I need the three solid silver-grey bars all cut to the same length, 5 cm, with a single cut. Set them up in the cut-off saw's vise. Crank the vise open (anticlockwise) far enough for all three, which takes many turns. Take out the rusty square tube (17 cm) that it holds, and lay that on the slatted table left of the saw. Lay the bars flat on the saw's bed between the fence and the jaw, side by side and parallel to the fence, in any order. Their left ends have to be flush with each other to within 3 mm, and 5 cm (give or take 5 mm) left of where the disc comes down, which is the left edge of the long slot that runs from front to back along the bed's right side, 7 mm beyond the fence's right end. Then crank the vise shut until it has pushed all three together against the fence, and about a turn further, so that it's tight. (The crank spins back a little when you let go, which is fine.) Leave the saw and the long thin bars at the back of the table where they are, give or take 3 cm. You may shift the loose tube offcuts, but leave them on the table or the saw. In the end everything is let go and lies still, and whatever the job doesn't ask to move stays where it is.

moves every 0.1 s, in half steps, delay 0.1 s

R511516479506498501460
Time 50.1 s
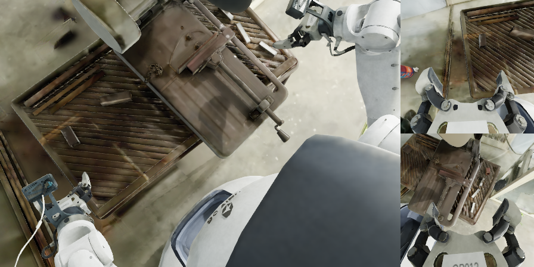C577 R545726372424556533539497592126e604717276 L409749274457559568584499554126e487712171

R522534459514494503460
R527540453514494503460e580458422
R529544450512494499466
R527548444511492497478
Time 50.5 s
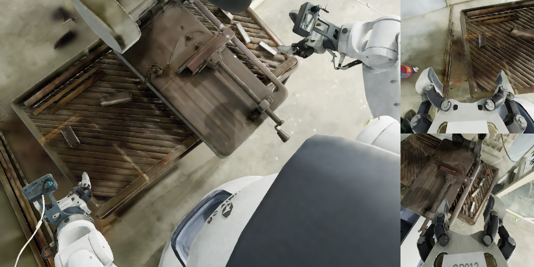C577 R548731366422550537536488592076e610713266 L409749274457559568584499554126e487712171

R526546443512492499491e560442442
R529548441513492500500e544448442
R532554435513492500500
R537562429515492501500
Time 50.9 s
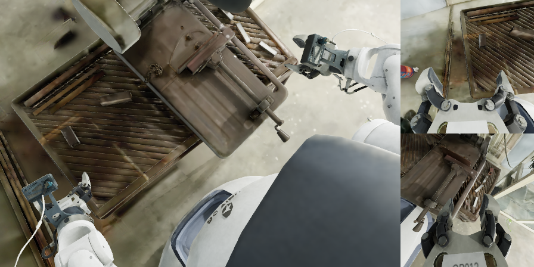C577 R554739356420545538531476592061e622702253 L409749274457559568584499554126e487712171

R539562426519490503500e534442453
R543568419520490504500e553426469
R546578409520488501500
R545578411520490501500
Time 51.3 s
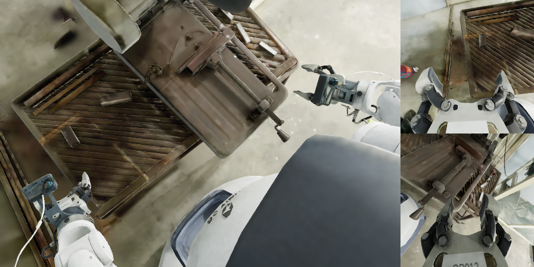C577 R562752339415535539524459588061e626693244 L409749274457559568584499554126e487712171

R545574415520490501500
R540574420520490501500
R535574426519492503500
R519574438512494502500
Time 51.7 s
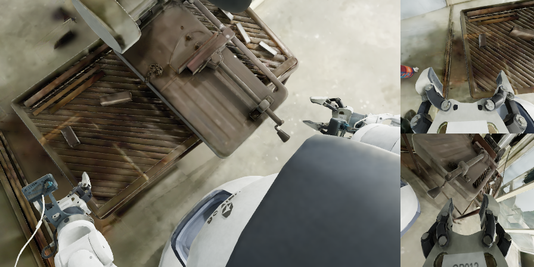C577 R570765323411526538518444581061e626691242 L409749274457559568584499554126e487712171

R509574448509496500500
R500562462508498502500
R496554469505498503500
R495530484
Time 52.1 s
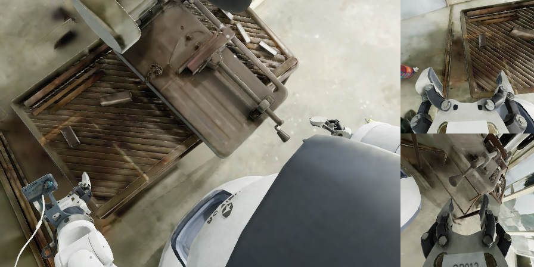C577 R571778314410523537516439577061e623696244 L409749274457559568584499554126e487712171

R497512496e502502508
Re506496506
hold
hold
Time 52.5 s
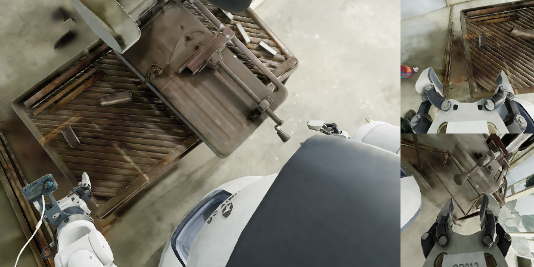C577 R570779314410522537517439577061e622697244 L409749274457559568584499554126e487712171

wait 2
R461466470
R423432441
R401430422
R402446425
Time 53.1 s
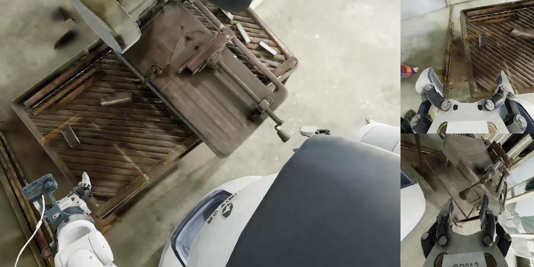C577 R561772306410524537516439577061e622692236 L409749274457559568584499554126e487712171

R409474429
R416494433
R460558481
R503614529
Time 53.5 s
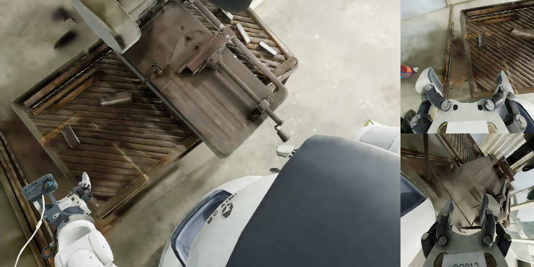C577 R544770293410523537516439577061e617689228 L409749274457559568584499554126e487712171

R548620575e495592604
R576598599e501576618
R588542599
R587492596
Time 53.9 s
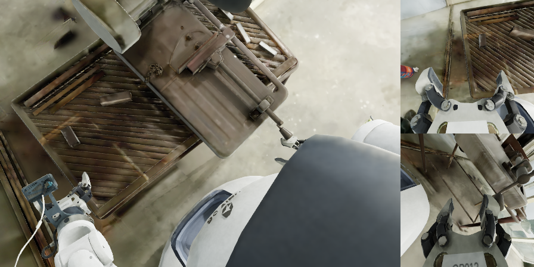C577 R555790306409522536516440578060e616703244 L409749274457559568584499554126e487712171

R564428559
R538386527
R492364473
R459362437e533386411
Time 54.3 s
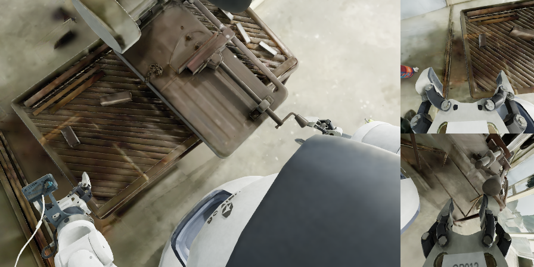C577 R566775316410524538517439578060e623695244 L409749274457559568584499554126e487712171

R423394407e507404411
R407434394
R409496411
R419548430
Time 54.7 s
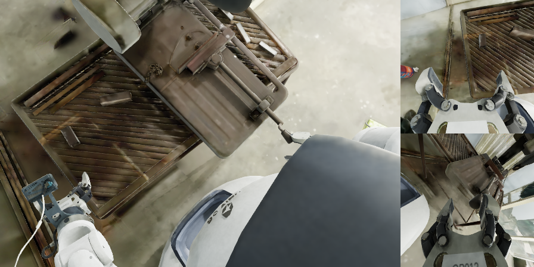C577 R549759296410523537516438577060e623683230 L409749274457559568584499554126e487712171

R457600475
R489628512
R532628560
R561616589
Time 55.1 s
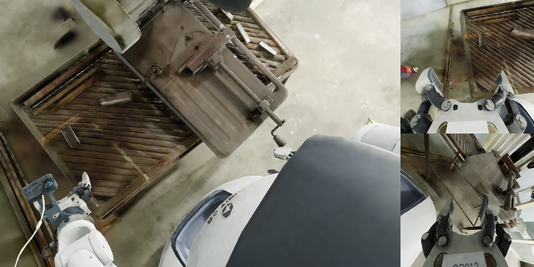C577 R546782296409522536517440578060e617695236 L409749274457559568584499554126e487712171

R585566604
R592520603
R577454577
R555408550
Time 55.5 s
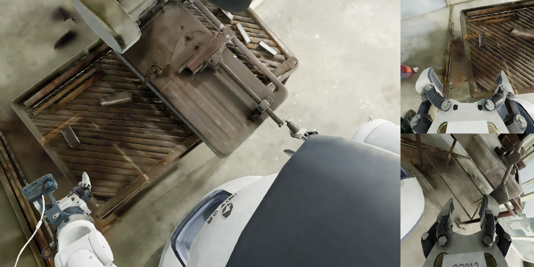C577 R562789313410523536516440578059e618703249 L409749274457559568584499554126e487712171

R512370495e563402445
R477356458e550384422
R436380412
R412408397
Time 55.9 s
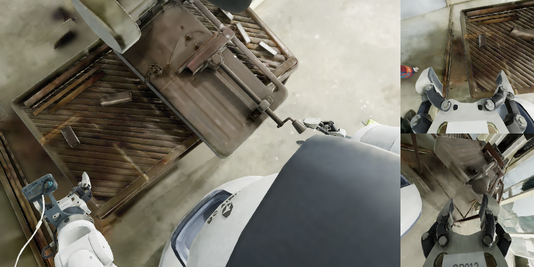C577 R563766311410523537516439577059e627687240 L409749274457559568584499554126e487712171

R408470404
R411520416
R440578455
R469616490
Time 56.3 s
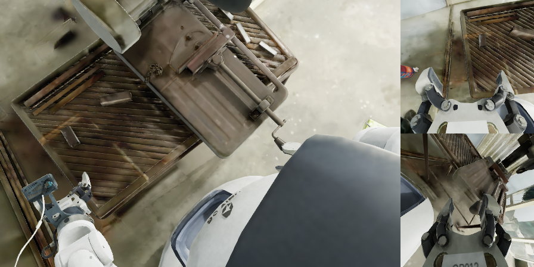C577 R546763293410523537516438577060e623682229 L409749274457559568584499554126e487712171

R514632541
R545628574
R578588600
R592546608
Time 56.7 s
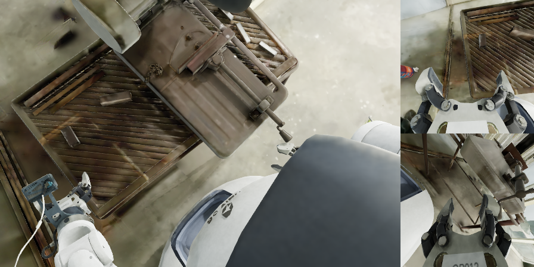C577 R551787301409522536517439578060e618700241 L409749274457559568584499554126e487712171

R586482586
R570432569
R529384518
R496360478
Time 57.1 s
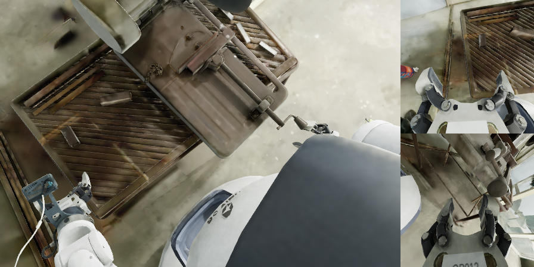C577 R566782316410523537517440578059e623698249 L409749274457559568584499554126e487712171

R450366428e534388414
R424386405e508396412
R408444397
R407492406
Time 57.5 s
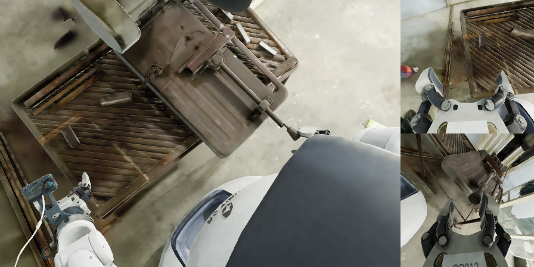C577 R557760302410523537516438577059e628681234 L409749274457559568584499554126e487712171

R426554438
R451598469
R493628521
R527636555
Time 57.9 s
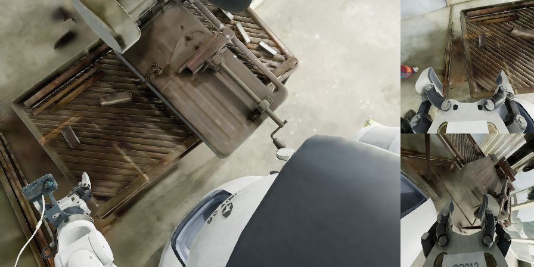C577 R545773292410523537516439577060e621688232 L409749274457559568584499554126e487712171

R567606592
R588572608
R589510597
R582458584
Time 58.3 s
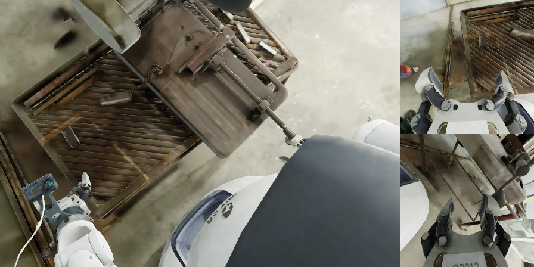C577 R558791308409522536516440578059e618704248 L409749274457559568584499554126e487712171

R545460547
R512484516
R496498498
hold
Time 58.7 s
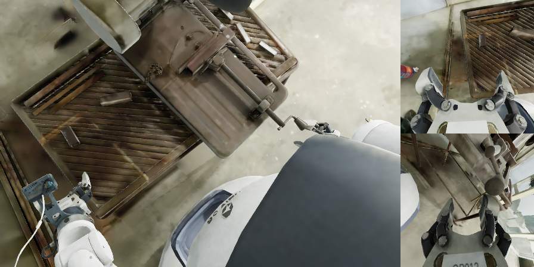C577 R567786316410523537516439577059e622701252 L409749274457559568584499554126e487712171

hold
hold
hold
R499440493
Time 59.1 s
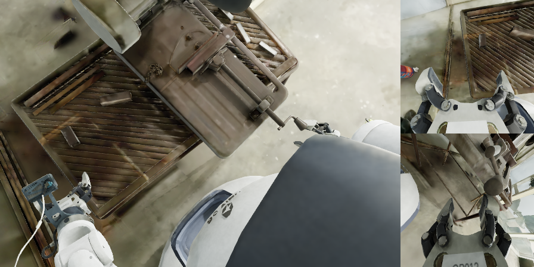C577 R567786316410523537516439577059e623700251 L409749274457559568584499554126e487712171

R501382485
R466360445
R438372417
R416420401
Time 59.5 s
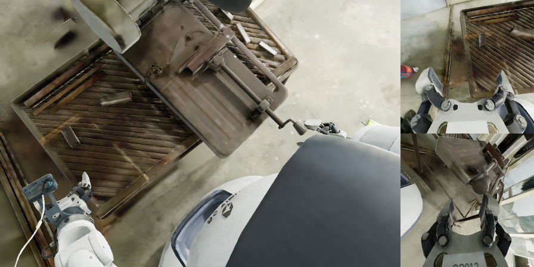C577 R561762307410523537516439577059e627686238 L409749274457559568584499554126e487712171

R408466399
R419530426
R438578451
R480620503
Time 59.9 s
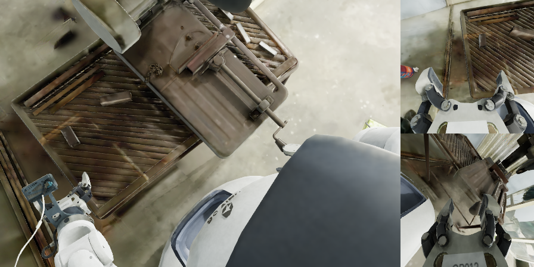C577 R546763292410522536516438577060e623682229 L409749274457559568584499554126e487712171

R514640537
R555622579
R582598602
R594538604
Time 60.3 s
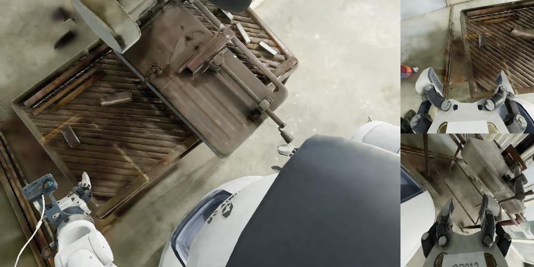C577 R551787300409521536517440578060e618699241 L409749274457559568584499554126e487712171

R592490596
R566426560
R541386526
R494366469e558388433
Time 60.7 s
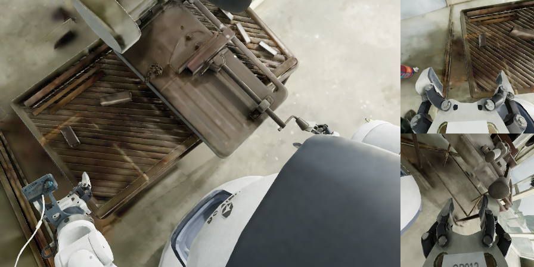C577 R567778315410523537517440578059e624695246 L409749274457559568584499554126e487712171

R458364435e536380415
R423400402
R411440399
R414504414
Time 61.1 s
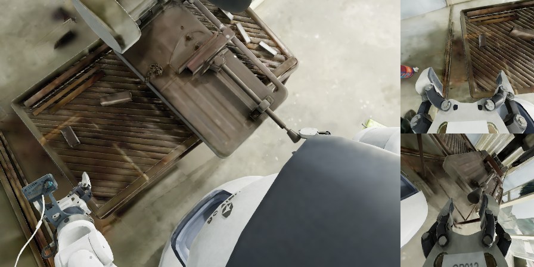C577 R557760301410523537516438577059e628681234 L409749274457559568584499554126e487712171

R426552431
R463604480
R495634518
R539632564
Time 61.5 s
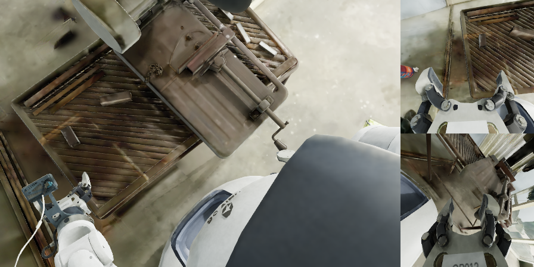C577 R545773291409522536516439578060e622688232 L409749274457559568584499554126e487712171

R567616592
R590564607
R598516606
R580452576
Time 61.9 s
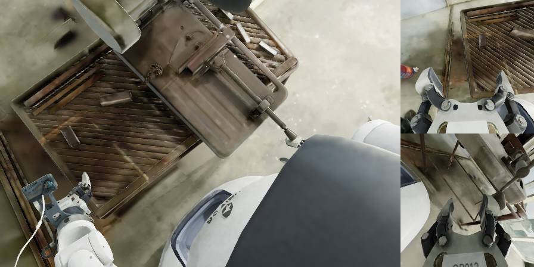C577 R559790307409522536516440578059e619702247 L409749274457559568584499554126e487712171

R556406548
R511372492
R476358456
R437382414e520394415
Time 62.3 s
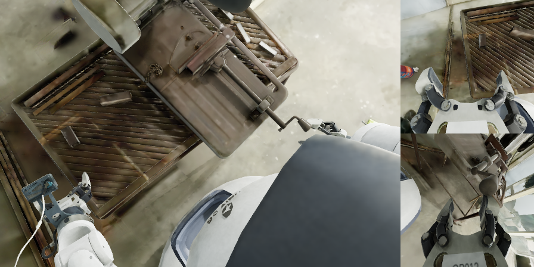C577 R567771312410523538517439578059e627691244 L409749274457559568584499554126e487712171

R416414401e496414418
R411478403
R416526419
R445584459
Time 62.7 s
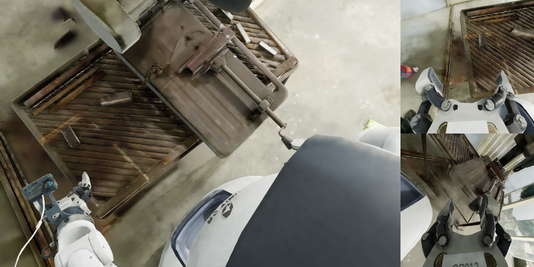C577 R551760294410523537516438577060e626679231 L409749274457559568584499554126e487712171

R475622496
R520634544
R552628577
R585588604
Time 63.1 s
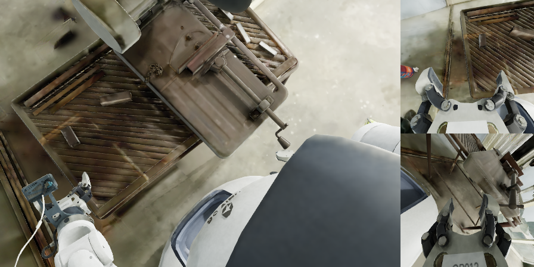C577 R548783294409521536517440578060e620695237 L409749274457559568584499554126e487712171

R596546610
R587480587
R572428565
R530382516
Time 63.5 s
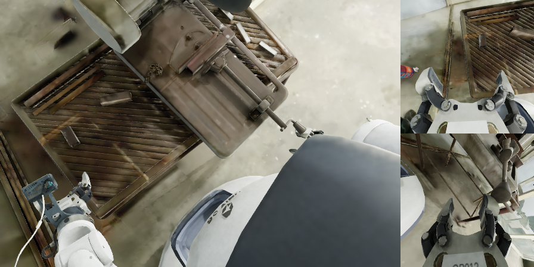C577 R567784313410522537517440578059e623698249 L409749274457559568584499554126e487712171

R496362478
R453372427e534384419
R426392404e508396416
R411450399
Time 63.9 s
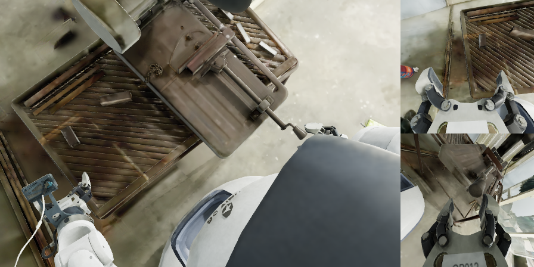C577 R560760303410523537516439577059e629683237 L409749274457559568584499554126e487712171

R410498409
R432560441
R457602475
R502630526
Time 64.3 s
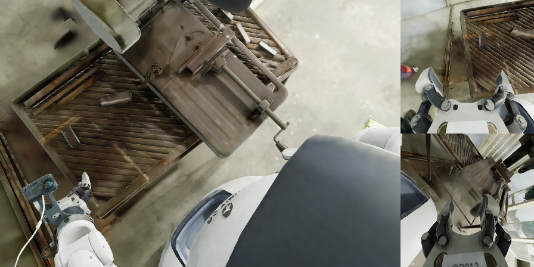C577 R547767290410522537516439577060e624683231 L409749274457559568584499554126e487712171

R534638559
R572608595
R591572610
R562536571
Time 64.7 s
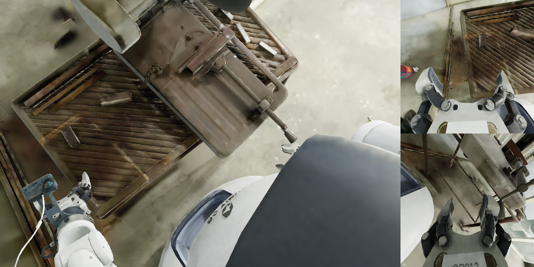C577 R555789301409521536517440578059e618701244 L409749274457559568584499554126e487712171

R520512531
R501502503
hold
hold
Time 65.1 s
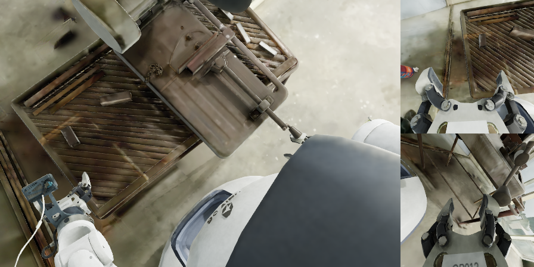C577 R560792308410522537516439577059e618704251 L409749274457559568584499554126e487712171

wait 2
R532472529
R563442556
R548396537
R514366499
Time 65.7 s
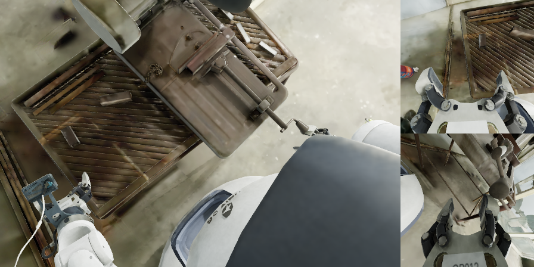C577 R568785314410523537517440578059e623699250 L409749274457559568584499554126e487712171

R468364440
R437376410
R414424398
R406470400
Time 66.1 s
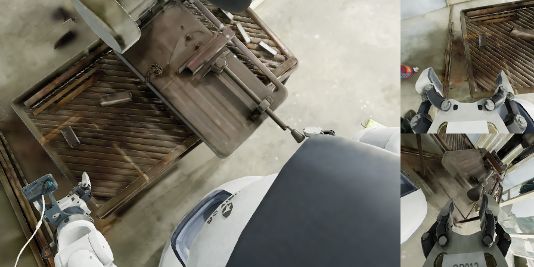C577 R558760300410523537516438577059e628681235 L409749274457559568584499554126e487712171

R419534426
R439580452
R482620504
R516638538
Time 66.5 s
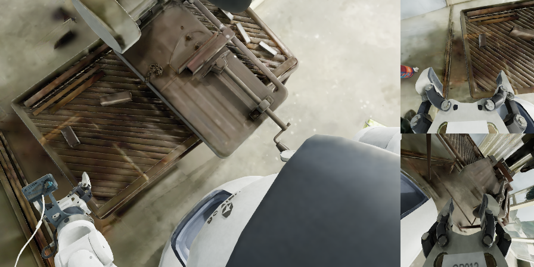C577 R547770289410522537516439577059e623685232 L409749274457559568584499554126e487712171

R557620580
R580594601
R592534601
R590484591
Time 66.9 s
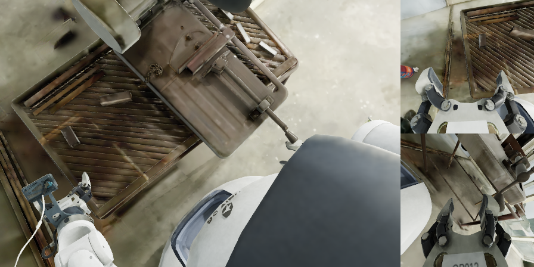C577 R558790304409522536517440578059e619702247 L409749274457559568584499554126e487712171

R563422556
R535382519
R488364459e557384431
R453366427e535376417
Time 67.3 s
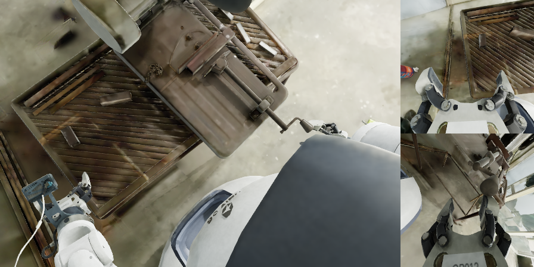C577 R569775313410523538517439577059e627692246 L409749274457559568584499554126e487712171

R420402399
R409442395
R413508413
R425558433
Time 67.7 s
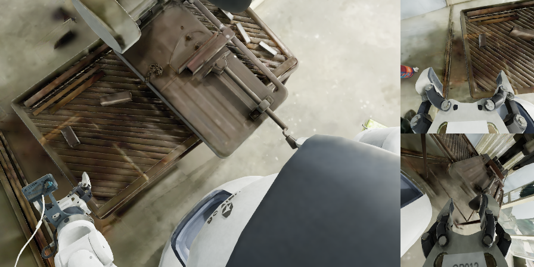C577 R554760295410523537516438577059e628678232 L409749274457559568584499554126e487712171

R464606483e457588513
R497632519e456610545
R541628564
R568612593
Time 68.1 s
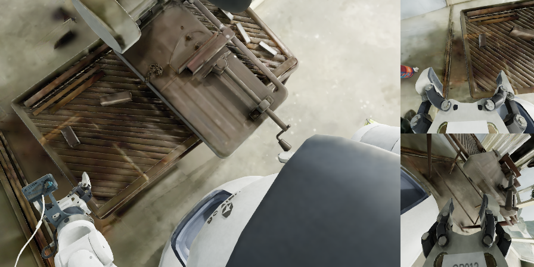C577 R549780292409522536517439578060e621693236 L409749274457559568584499554126e487712171

R590560604
R593512602
R575446572
R552402543
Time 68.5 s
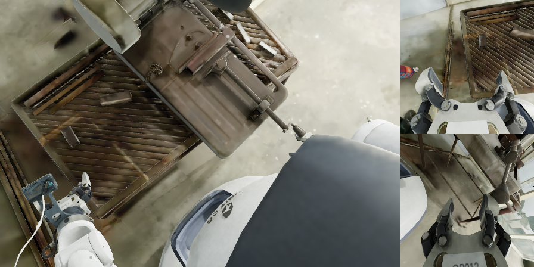C577 R566789310410523537517440578059e621701250 L409749274457559568584499554126e487712171

R506370485
R471358448e549374424
R432384410e519390417
R411418394
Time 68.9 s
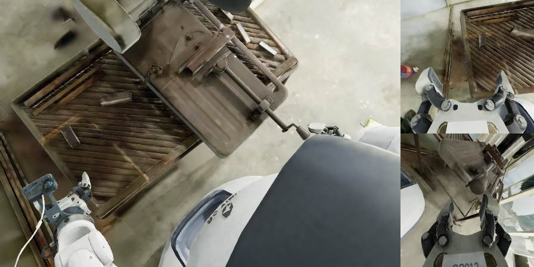C577 R563763304410523537516438577059e630683239 L409749274457559568584499554126e487712171

R410480405
R416528419
R446586460
R477624497
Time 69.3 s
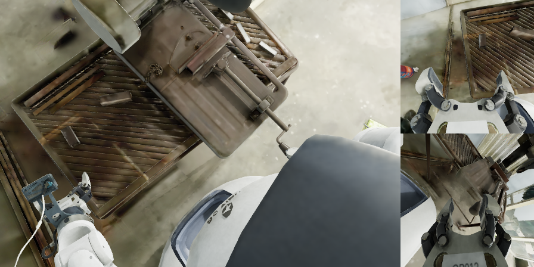C577 R549765289410523537516439577060e626680231 L409749274457559568584499554126e487712171

R521632545
R552624577
R583584603
R595540607
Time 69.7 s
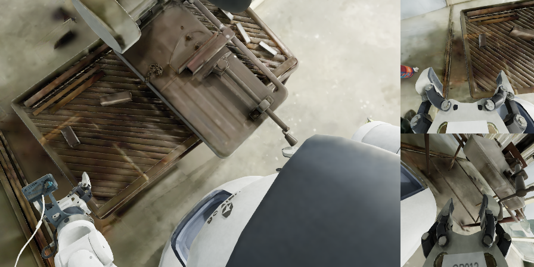C577 R555788298409522536517439578060e620699243 L409749274457559568584499554126e487712171

R586476582
R567424561
R525380509
R491360470
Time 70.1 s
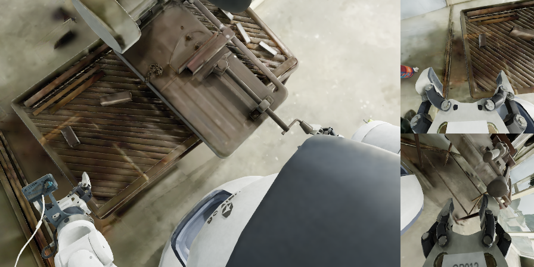C577 R570778313411523538517439577059e626693247 L409749274457559568584499554126e487712171

R448372423e531384417
R421394401e505398414
R409454398
R409502407
